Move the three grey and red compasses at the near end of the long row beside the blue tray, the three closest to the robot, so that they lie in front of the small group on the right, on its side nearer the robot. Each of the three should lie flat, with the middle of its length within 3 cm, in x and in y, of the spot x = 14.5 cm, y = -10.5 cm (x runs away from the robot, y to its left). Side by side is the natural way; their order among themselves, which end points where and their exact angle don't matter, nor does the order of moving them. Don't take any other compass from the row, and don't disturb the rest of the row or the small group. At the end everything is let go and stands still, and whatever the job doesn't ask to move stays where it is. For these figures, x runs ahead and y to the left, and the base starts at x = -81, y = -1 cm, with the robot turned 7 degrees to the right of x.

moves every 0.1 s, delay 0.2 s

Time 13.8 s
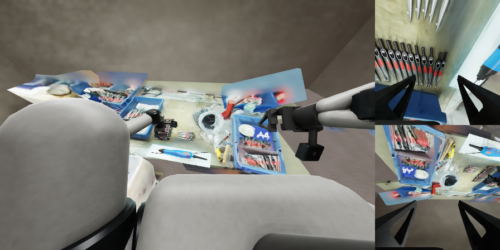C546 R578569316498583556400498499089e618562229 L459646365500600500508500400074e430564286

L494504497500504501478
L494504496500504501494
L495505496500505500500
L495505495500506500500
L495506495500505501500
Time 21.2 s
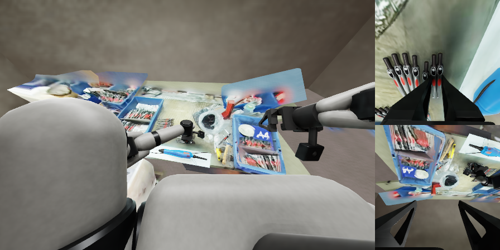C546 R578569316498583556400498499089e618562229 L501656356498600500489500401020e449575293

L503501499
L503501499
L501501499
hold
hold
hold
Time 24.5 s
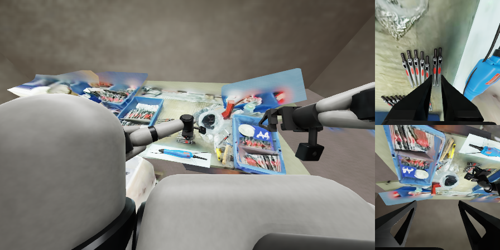C546 R578569316498583556400498499089e618562229 L497646358501600499491499400019e442568293

L383508529501483502500e469487486
L446504508500492501500e486495492
L499504498
L513503498500503498500
L507501500
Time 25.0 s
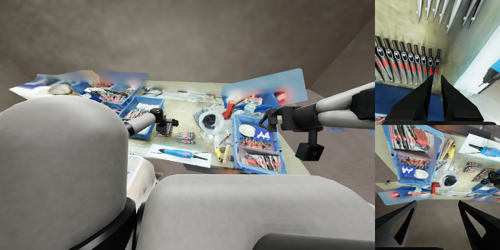C546 R578569316498583556400498499089e618562229 L461648368498600500511500401019e434565290

L504501500
L503501501
L503501501
L502501501
hold
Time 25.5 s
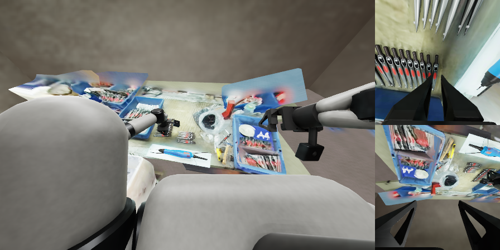C546 R578569316498583556400498499089e618562229 L462648368499600500509500400019e434565290

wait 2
L498501500
L496502499
L495503498
L495501499
L495501500
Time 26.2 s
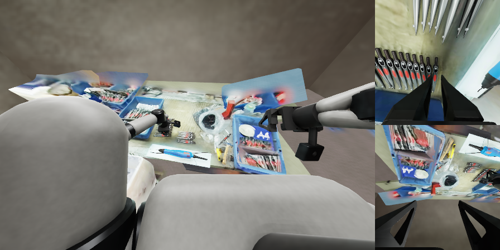C546 R578569316498583556400498499089e618562229 L463649368500600500508500400019e434566289

L493501500
L492502499
L491502499
L492503499
L494504500
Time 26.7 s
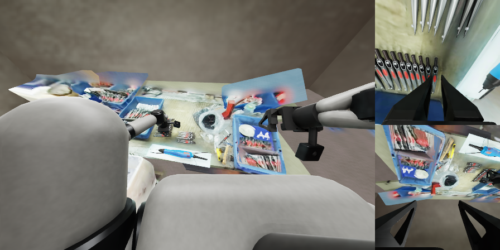C546 R578569316498583556400498499089e618562229 L462650368500600500507500400019e434566289

L495504499
L496504500
L497504500
L497504501
L499502501
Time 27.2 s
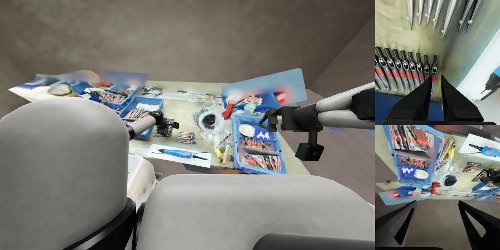C546 R578569316498583556400498499089e618562229 L460652367499600500508500400019e434567289

hold
L498499501
L498499501
L498499501
L498499501
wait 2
L498502501
L497505502
L498507501
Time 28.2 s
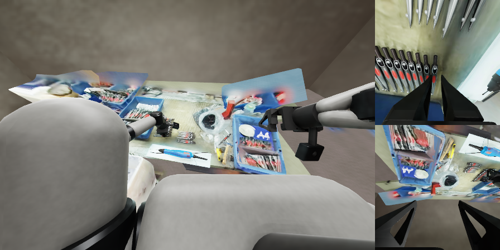C546 R578569316498583556400498499089e618562229 L460652368499600500508500400019e435567289

L502508499
L503508499
L502508500
L501505500500500499488
L502502500500500499488
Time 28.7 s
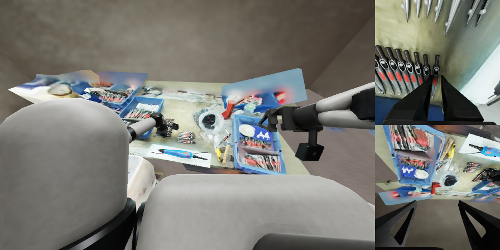C546 R578569316498583556400498499089e618562229 L459656368499600500509500400019e436568289

L502502499
L501502498
L502501498
L502502498
L501498498
L501494499
L500487499
L498480500
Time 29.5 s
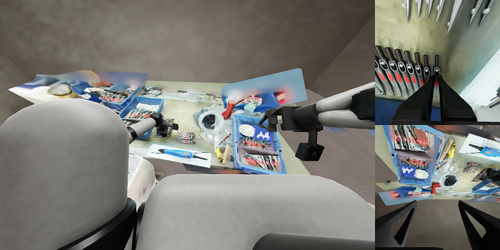C546 R578569316498583556400498499089e618562229 L460655368501600501508501400010e435568289

L496481500
L495483502
L497491499
L498495499
L498497499
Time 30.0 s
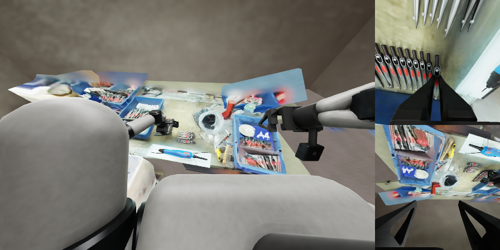C546 R578569316498583556400498499089e618562229 L460649369500600501508501400010e434566289

L498497499
L498497499
L498497499
L498497500
L499498500
hold
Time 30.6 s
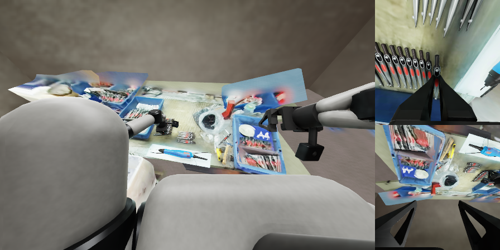C546 R578569316498583556400498499089e618562229 L460649368500600500509500400010e434566289

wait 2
L512504495499502501500e504503501
L543510483498507502500e512513502
L580513469498512502500e521524502
L608509459499515498500e528530501
L601502459501512495500e527528499
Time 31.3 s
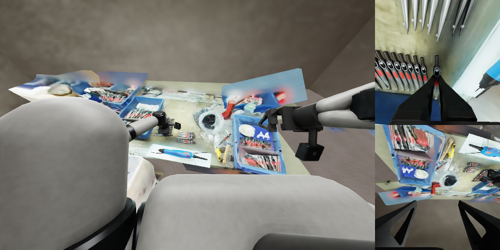C546 R578569316498583556400498499089e618562229 L479652360495600499498498400010e437569289

L565495474502507496500e518518499
L527496491502502498500e508507500
L504498502
L499500502
L499500502
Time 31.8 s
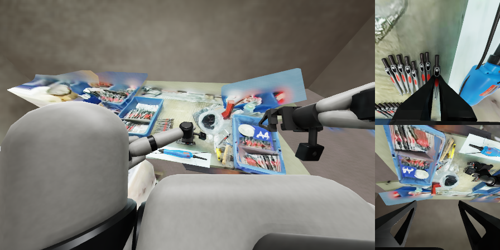C546 R578569316498583556400498499089e618562229 L503651349500600500489500401010e444577289

L499500503
L499500503
hold
hold
hold
L500505500e502502500
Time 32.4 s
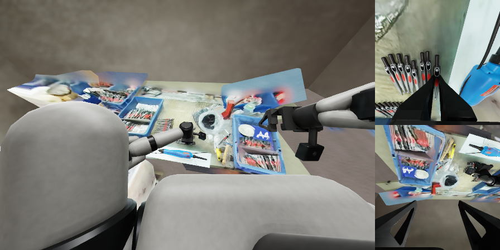C546 R578569316498583556400498499089e618562229 L502651350500600500489500401010e444577289

L500514499e504506498
L501517497e505508497
L503511495e504506497
L504502498
L504500499
L503501499
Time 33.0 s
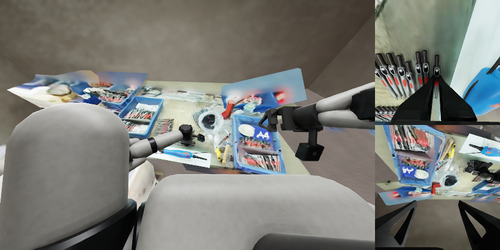C546 R578569316498583556400498499089e618562229 L501656349499600500490500401010e445578288

L503501499
L502500499
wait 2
L500501499499501500510
L501501499499501500510
L500500500499500500507
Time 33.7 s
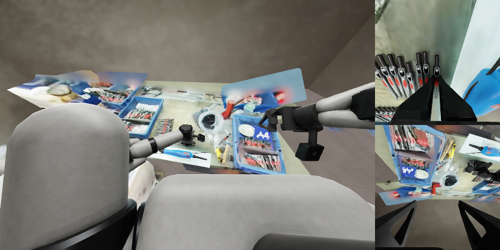C546 R578569316498583556400498499089e618562229 L501656350499600500489500401015e445579288

hold
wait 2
L499492500
L499484500
L499468501
L498457502
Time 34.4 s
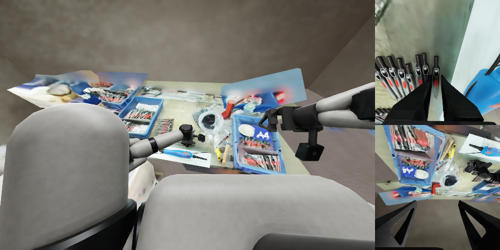C546 R578569316498583556400498499089e618562229 L502652349500600499489499401019e444576289

L497464503
L496475502
L497488499e495485505
L497497498e497489503
L498497503
